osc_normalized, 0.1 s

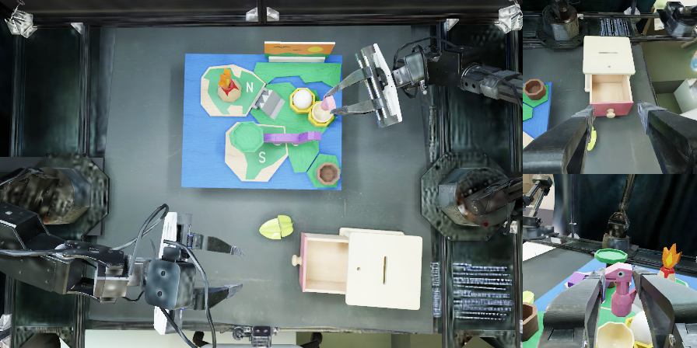R 175 -133 203, -35 92 18, 93 34 10, 23. L -105 35 335, -12 -87 -48, -99 7 12, 37. Camera 6 -14 861, 5 2 -100, 0 -100 -2

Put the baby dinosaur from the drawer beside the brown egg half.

[-0.001, -0.001, -0.022, 0.006, -0.001, 0.006, 0.74, 0.000, 0.000, 0.000, 0.000, 0.000, 0.000, -0.28]
